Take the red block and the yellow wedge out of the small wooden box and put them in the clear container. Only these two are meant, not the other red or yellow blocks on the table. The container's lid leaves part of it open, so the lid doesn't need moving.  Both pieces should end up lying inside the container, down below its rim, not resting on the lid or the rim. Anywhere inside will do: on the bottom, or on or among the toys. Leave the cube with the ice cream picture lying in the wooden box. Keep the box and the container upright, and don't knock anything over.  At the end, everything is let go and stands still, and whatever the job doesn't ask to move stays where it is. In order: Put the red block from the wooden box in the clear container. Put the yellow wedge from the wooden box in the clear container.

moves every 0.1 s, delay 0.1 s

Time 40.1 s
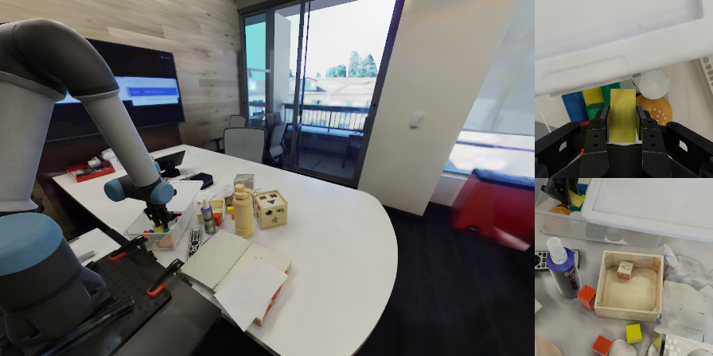C526 R381643418494600497597505478028

R499510496
R499506497
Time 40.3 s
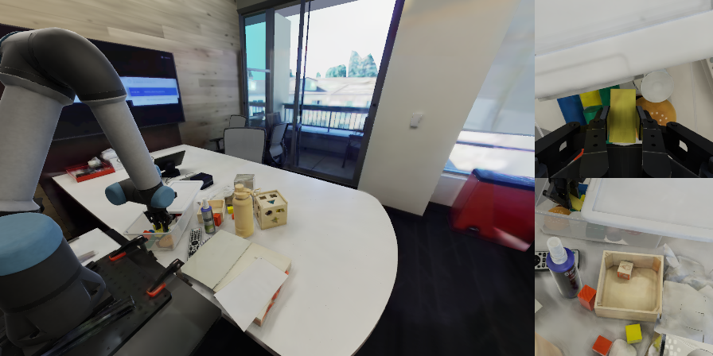C526 R381645417494600497597505478028

R499503497
R500501498
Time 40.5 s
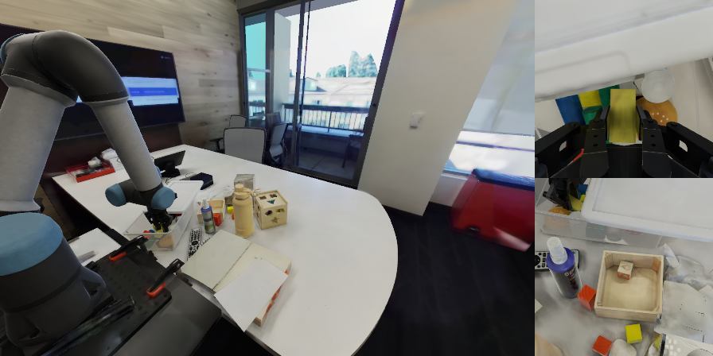C526 R380646417494600497597505478028

hold
hold
